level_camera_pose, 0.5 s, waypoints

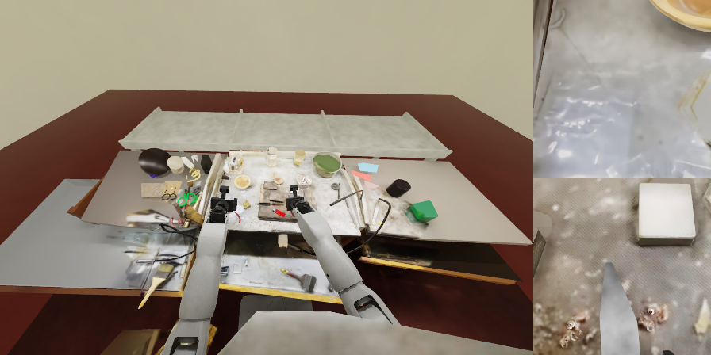R 148 798 468, -11 74 66, 99 1 15, 34. L -233 734 437, -10 63 77, 99 16 0, 89. Base. Camera 1114, 0 77 63, 100 0 0
R537699367489574566599501515034 L442684359490563577599516500089 B500500500

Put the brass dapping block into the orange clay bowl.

R543689360489574566599500515035 L446685358506566575597512481089
